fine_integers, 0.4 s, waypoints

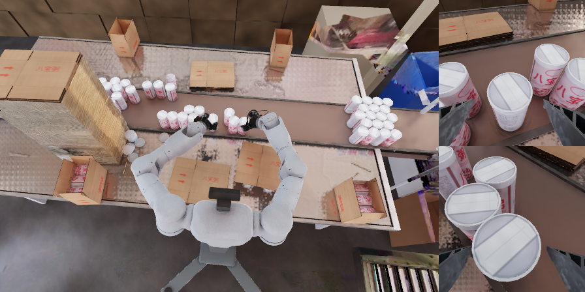R 661 -100 129, 46 49 -74, 74 -68 1, 81. L 634 121 158, 75 -23 -61, -30 -95 -1, 82. Camera -159 10 1365, 46 3 -89, 9 -100 1
66099,-10019,12903,-24658,-10851,-9525,8085,63378,12095,15752,26822,-4202,13127,8172

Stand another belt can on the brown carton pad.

66339,-9272,11906,-24645,-10878,-9435,8224,65208,11470,13073,26811,-4182,13057,8214
